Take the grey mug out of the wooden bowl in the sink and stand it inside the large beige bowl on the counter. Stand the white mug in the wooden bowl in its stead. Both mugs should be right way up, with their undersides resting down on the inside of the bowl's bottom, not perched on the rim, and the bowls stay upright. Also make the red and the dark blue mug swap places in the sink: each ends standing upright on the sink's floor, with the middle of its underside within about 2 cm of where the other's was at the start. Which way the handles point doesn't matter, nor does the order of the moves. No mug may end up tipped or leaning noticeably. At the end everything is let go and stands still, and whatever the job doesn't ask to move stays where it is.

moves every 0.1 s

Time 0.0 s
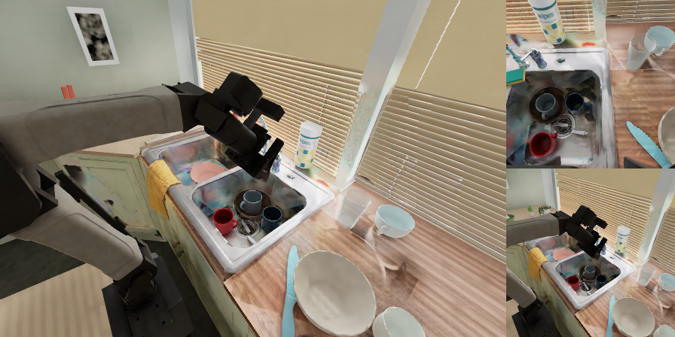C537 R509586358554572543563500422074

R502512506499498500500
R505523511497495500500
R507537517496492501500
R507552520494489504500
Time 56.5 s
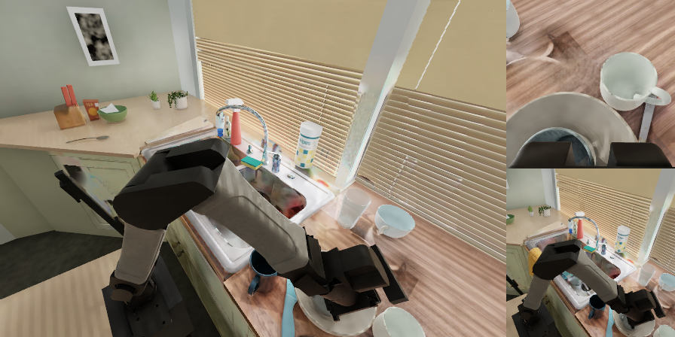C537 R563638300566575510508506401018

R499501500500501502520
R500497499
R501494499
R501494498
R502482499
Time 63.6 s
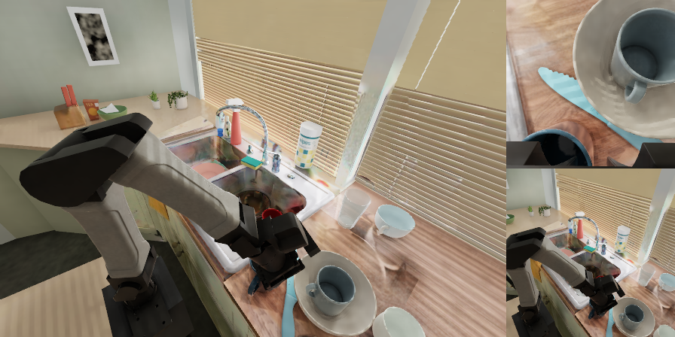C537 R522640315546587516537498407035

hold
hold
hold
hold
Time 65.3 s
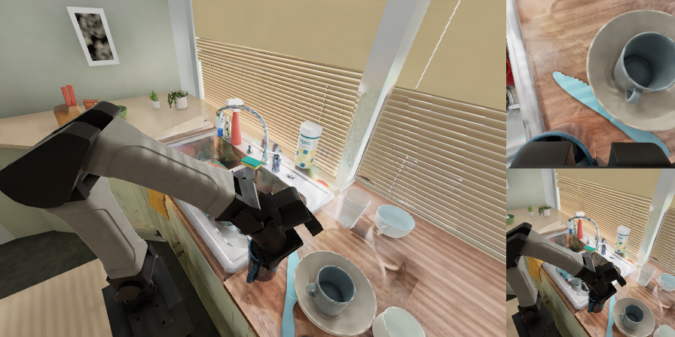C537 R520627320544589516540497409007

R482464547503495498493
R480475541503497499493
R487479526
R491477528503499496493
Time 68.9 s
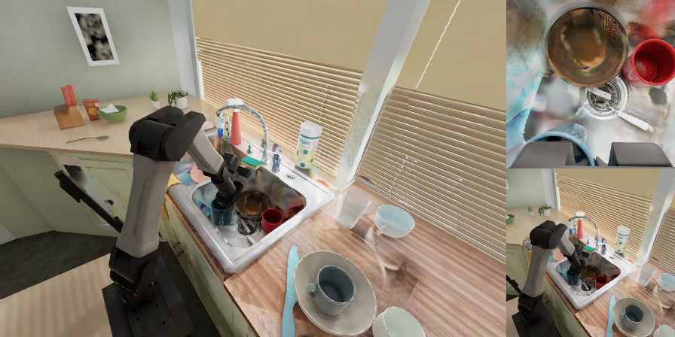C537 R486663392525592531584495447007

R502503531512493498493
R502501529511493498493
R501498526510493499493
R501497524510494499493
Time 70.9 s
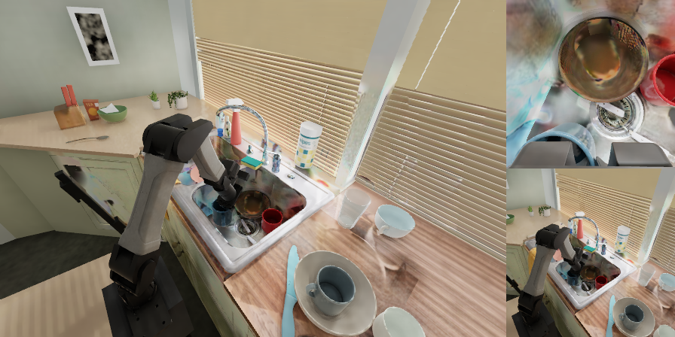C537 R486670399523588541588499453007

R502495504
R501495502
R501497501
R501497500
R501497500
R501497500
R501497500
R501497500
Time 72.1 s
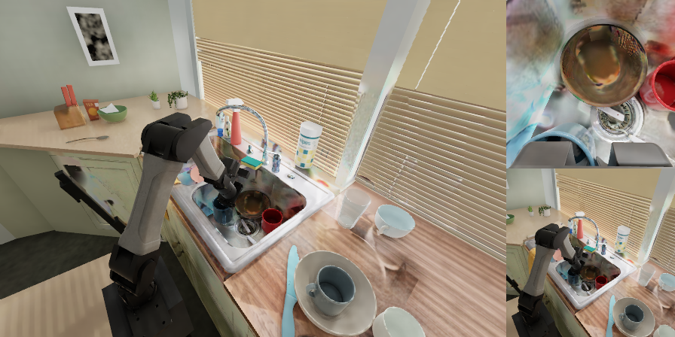C537 R487669400524587543588499453007

R500502498
R500502498
R499513497
R499523496
R499531496
R498539494
R496544490497500501493
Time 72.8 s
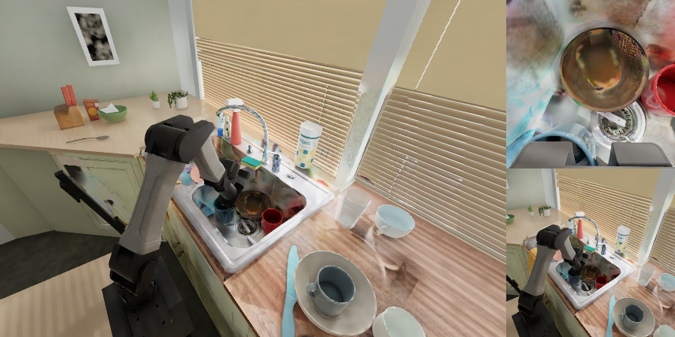C537 R487672402524586545588499453007

R495543489496500502493
R496533491497500501493
R497529493
R498527494
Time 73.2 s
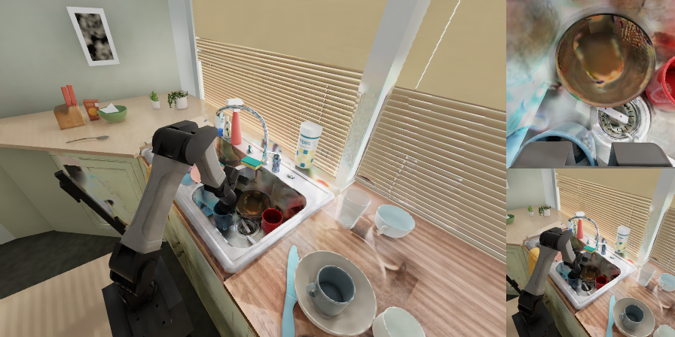C537 R487678401524587543588499453007

R498528494
R497528492
R497527492
R498527493
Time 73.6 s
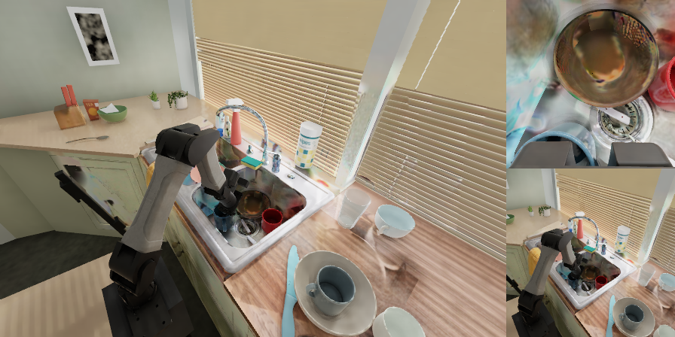C537 R487681400524587544588499453007

R498527494
R498525494
R498522494
R499519495
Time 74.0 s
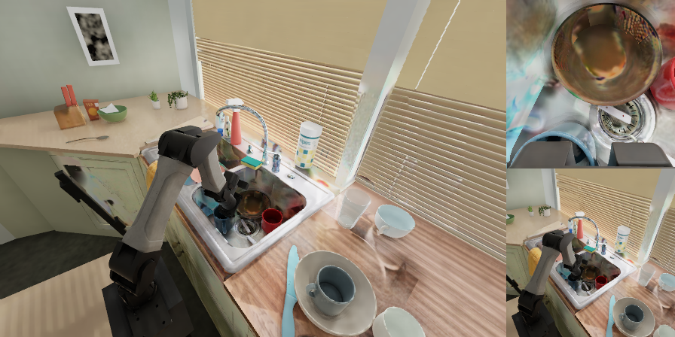C537 R487683400524587543588499453007

R499517496
R498518495
R498518494
R498516493
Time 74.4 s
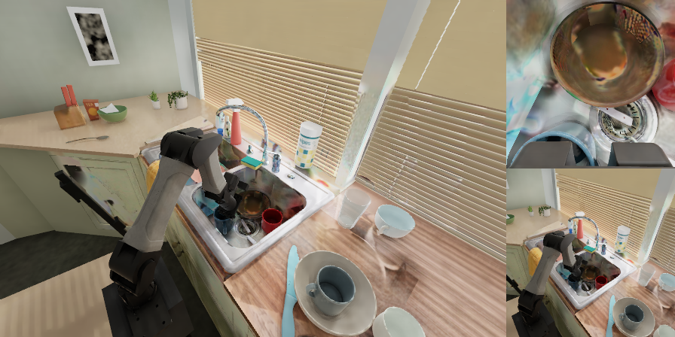C537 R487685400524587543588499453007

R498510494
R499506495
R499506495
R499506495
R499506495
R498506495
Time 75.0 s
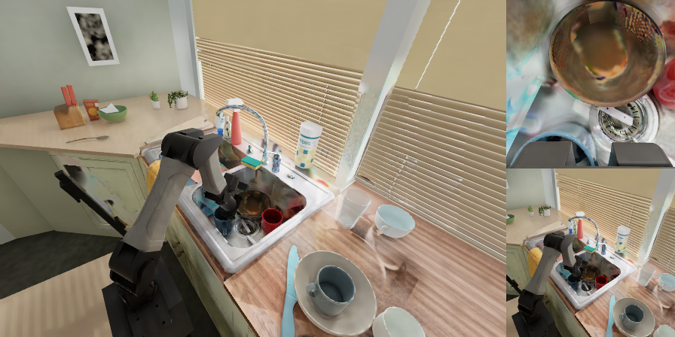C537 R487686400524587544588499453007

R498506495
R499504496
R499502497
R499502497498500501521
R499502497498500501521
R499502496498500501519
R498500495
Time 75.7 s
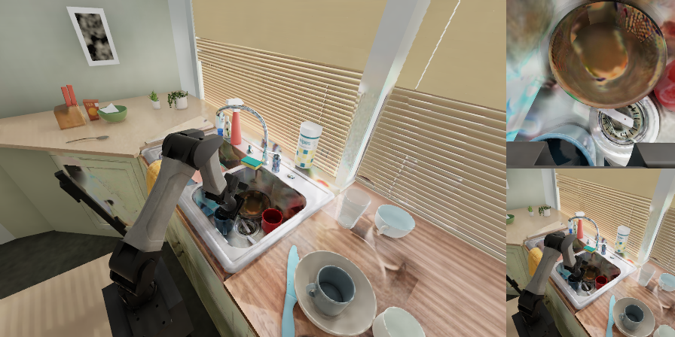C537 R487686401524587544588499453028

R498500495
R498500495
R498487495
R499474496
R497453492
R495432489
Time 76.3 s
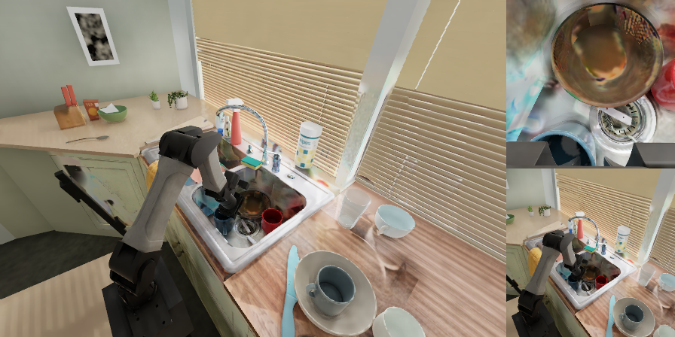C537 R487681401524587543588499453027

R498422481500502500500
R501424472499504500500
R506438456496505502500
R511449443494506503500
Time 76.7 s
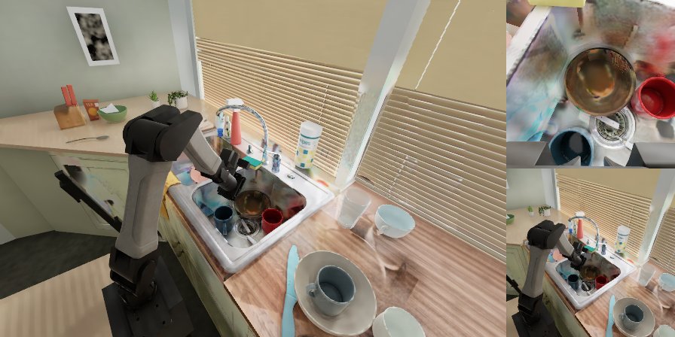C537 R490655400528582549587500451027

R517458433493507503500
R518462430494506503500
R514469437495504503500
R510476444495502503500
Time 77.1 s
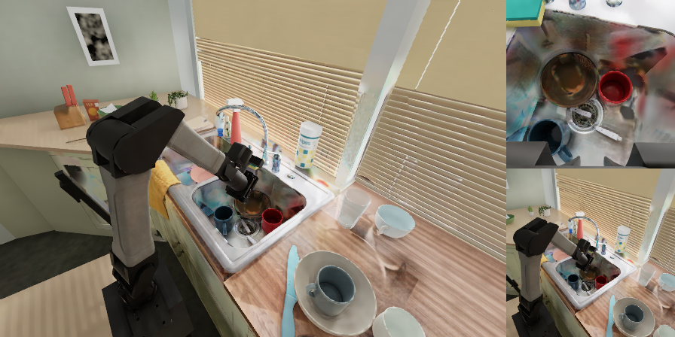C537 R501640384535581546581499441027

R506482449495501503500
R497492460495499504500
R498492460496499504500
R500490459497500504500
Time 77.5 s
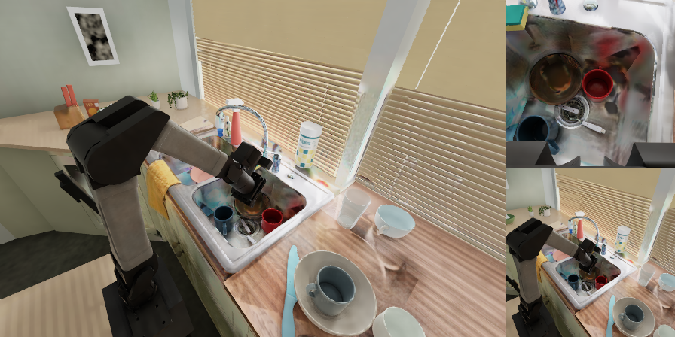C537 R505636376537581545579498439027

R506486453497502503500
R502489462497501503500
R501491463498500503500
R501492462498500503500
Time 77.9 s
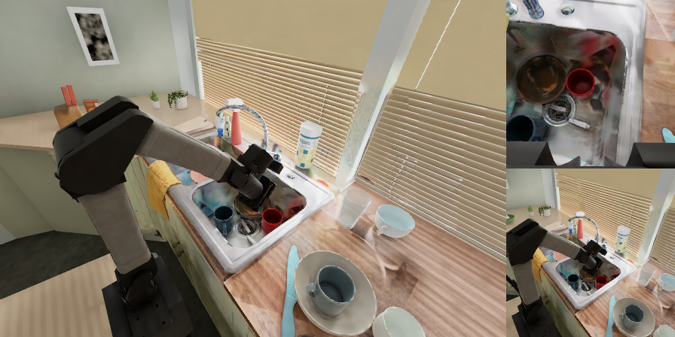C537 R512631365540581543576498435027

R505488458499501503500
R502490465
R501490467499500502500
R503489467499500502500
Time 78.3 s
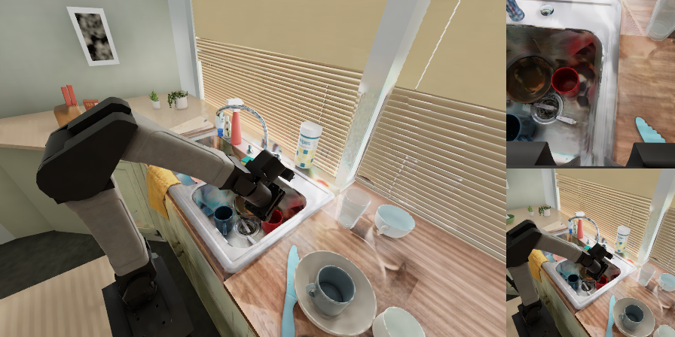C537 R518628355542581542572499431027

R508485463500500501500
R507485470
R509482472501500499500
R511480473502500498500
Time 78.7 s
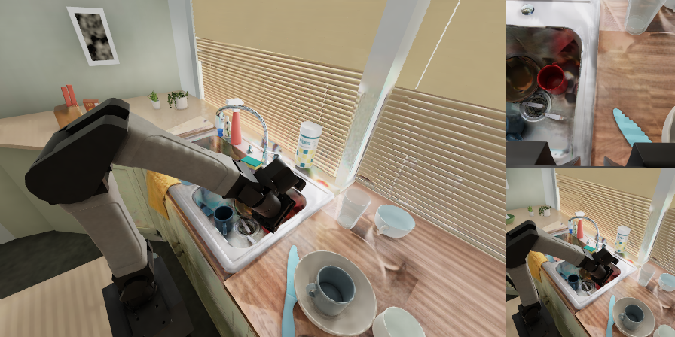C537 R523627345543581540569499428027

R514478468503501498500
R510481473
R510482475501500499500
R510483474501500499500
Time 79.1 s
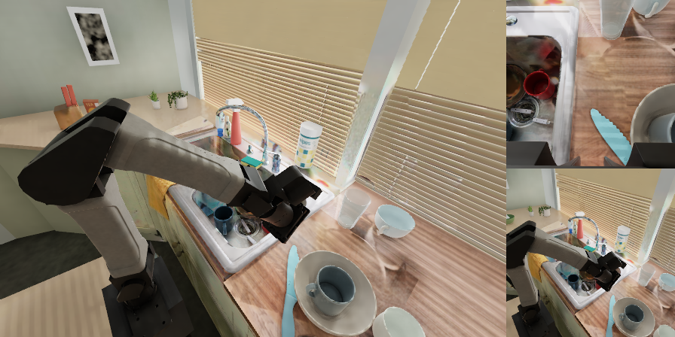C537 R530622336548579539565498424027

R514483469502501500500
R509489473
R508494474501501502504
R508498474501500503500
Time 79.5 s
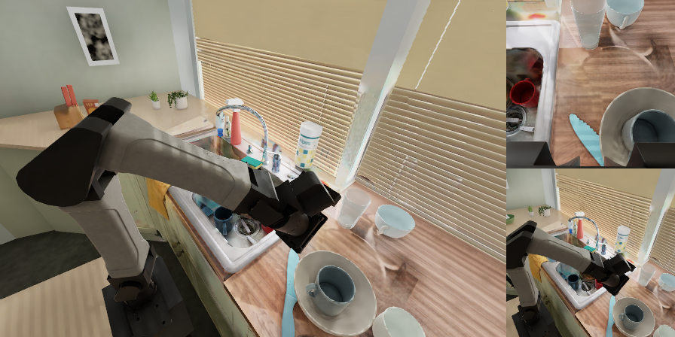C537 R537618328553576538561497421028

R512498469501501503500
R508497474
R509496475501501502500
R510496475501500502500
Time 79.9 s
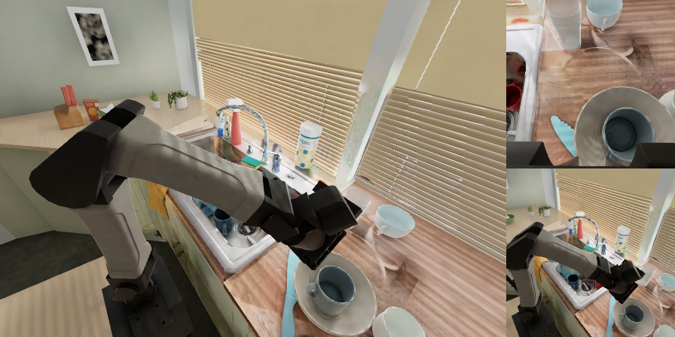C537 R544616318556575536558497418031

R515496470502501502500
R508498475501501503500
R508498476501501503500
R509499476502501503500
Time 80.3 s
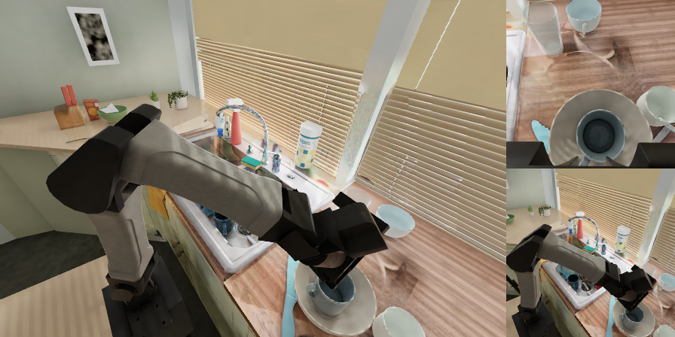C537 R551614309558574534554497416031

R515499471502501502500
R509500476502501502500
R509500475502501502500
R511500476502501503500
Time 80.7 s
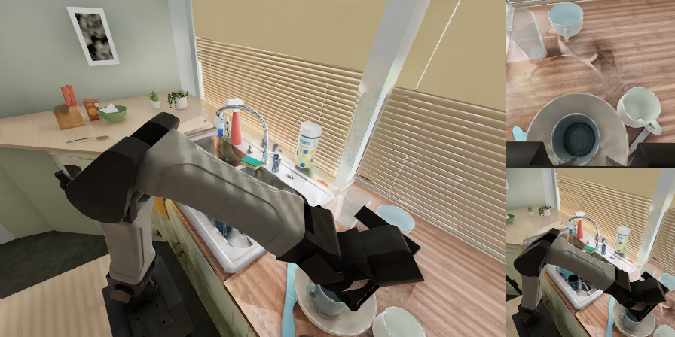C537 R558614300561572533550497414031

R517500472502501502500
R510501477502501503500
R508503477502501503500
R510504477502501503500
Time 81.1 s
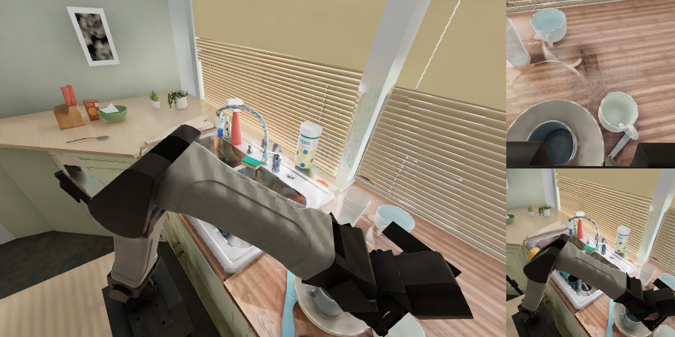C537 R566613291563571531547496412031

R517505473503501503500
R509505478502501503500
R509507478502501503500
R509509481503500504500
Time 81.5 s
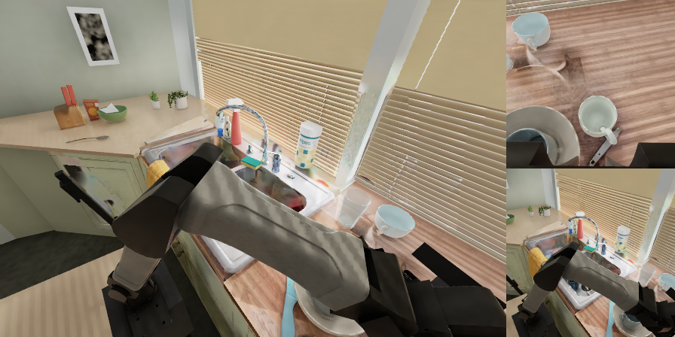C537 R573614283565570529544496410031

R514509481503500503500
R511512482502500503500
R504513487502500504500
R502512491502500504500
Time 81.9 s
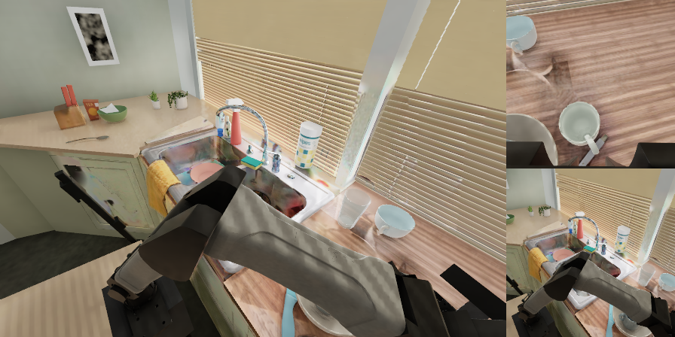C537 R581617277567569528543496410031

R501510494502499504500
R499508495502499504500
R497508496502499504500
R496510497502500504500
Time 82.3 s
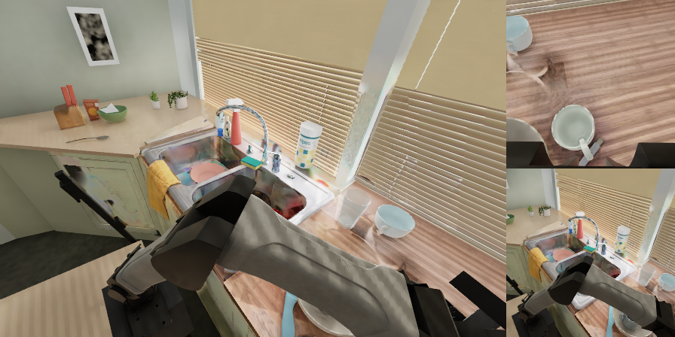C537 R584618276567569528542496410031

R496511498502500504500
R497513499502500504500
R498511498502500503500
R497508499502500503500
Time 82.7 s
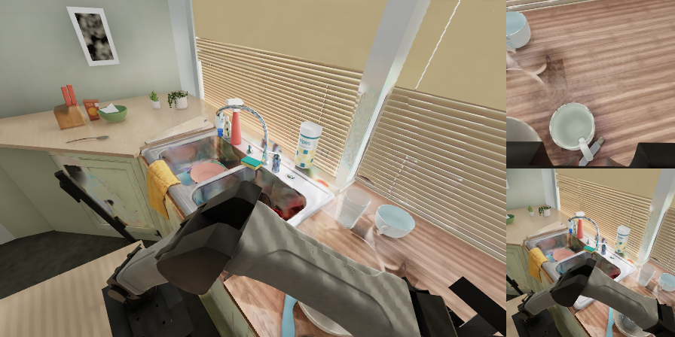C537 R584621275565570529542497410031

R497504499
R497501499
R497500499
R496502499
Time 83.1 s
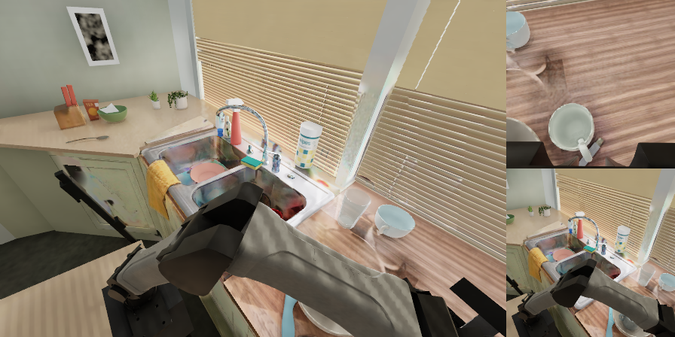C537 R584621275566570529542497410031

R495503499
R495504500502500502500
R494504500502500503500
R495503500
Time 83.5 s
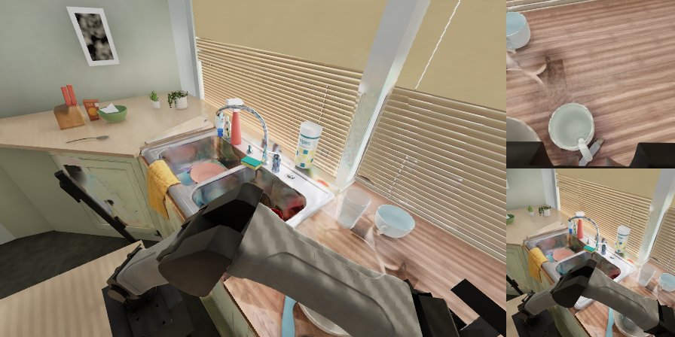C537 R584621275565570529542498409031

R496503500
R498501500
hold
R501498500
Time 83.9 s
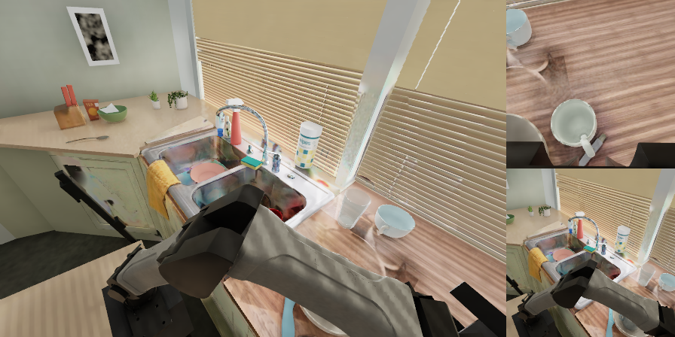C537 R583622275564571530542500409031

R502498500
hold
hold
hold
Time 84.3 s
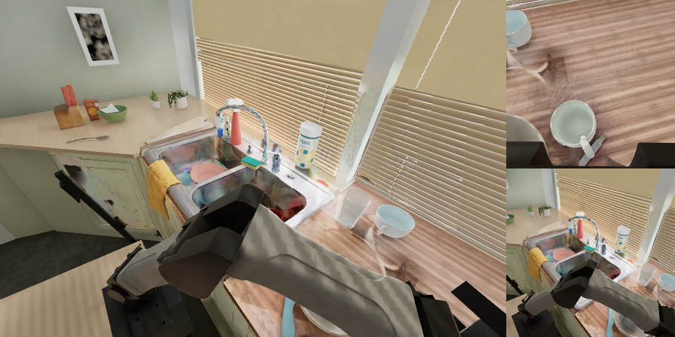C537 R583622275564571530542500409031

hold
R511504504
R521508509
R529515513
R530522517
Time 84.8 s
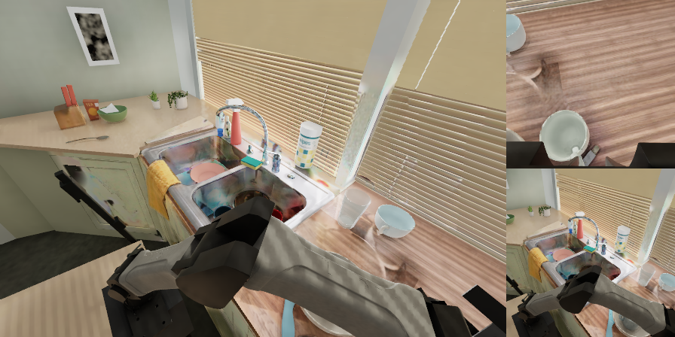C537 R590624275566569530543499410031

R524526519
R518527515500502503500
R511526509499503503500
R511522503498503501500
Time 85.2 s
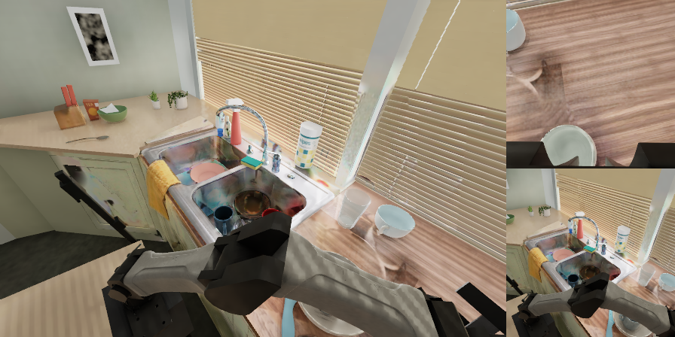C537 R595633281563570533545502411031

R509513500497503500500
R511510499497503498500
R512508500497503497500
R513508500497503496500
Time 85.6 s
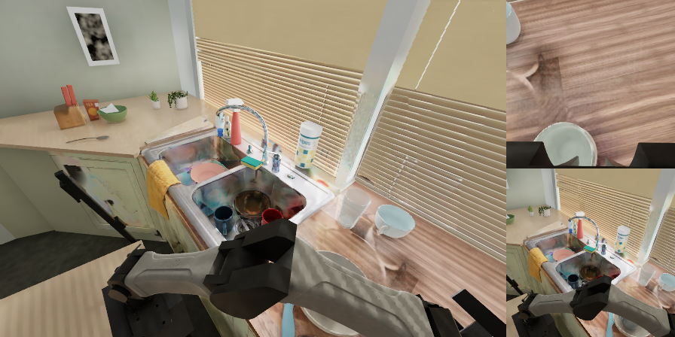C537 R595638281562572533544503410031

R512508501497502496500
R511508501497502497500
R509510501497502497500
R508512501497502498500
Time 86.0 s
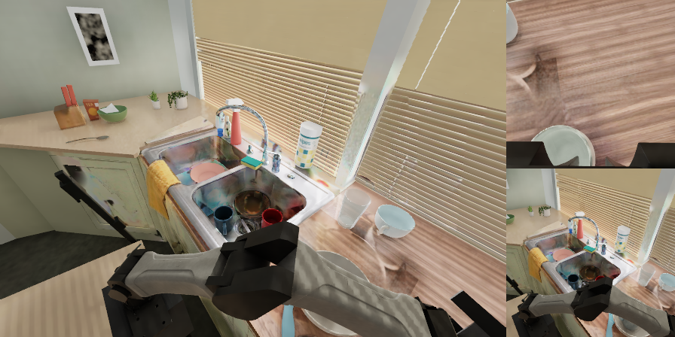C537 R597639281563571533544502410031

R508513501497502498500
R506513501497502499500
R505512501497502499500
R505509501497502499500
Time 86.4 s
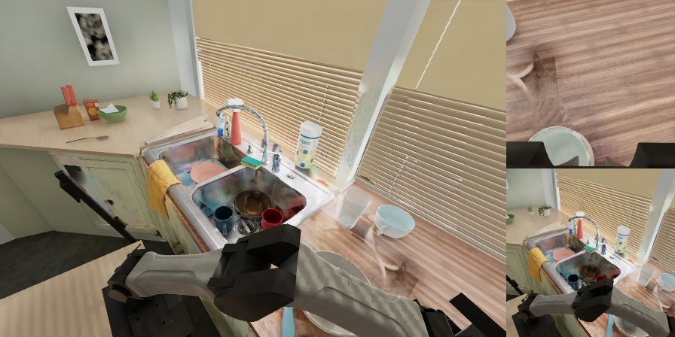C537 R597641281563571533544502410031

R505507501497502499500
R504507501497502499500
R504507501497502499500
R503507502498502499500
